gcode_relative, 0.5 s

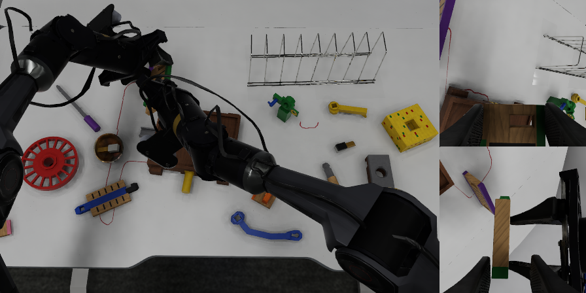R 403 102 197, 76 41 -51, 16 64 75, 33. L 479 128 166, 34 -53 -78, 18 -77 61, 49. Camera -7 -10 853, 42 1 -91, 2 -100 -1

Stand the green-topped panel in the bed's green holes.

T1 G91 G1 X11.8 Y6.3 Z-8.2 A0.0 B0.0 C0.0 S33.6
T2 G91 G1 X0.0 Y0.0 Z0.0 A0.0 B0.0 C0.0 S6.8
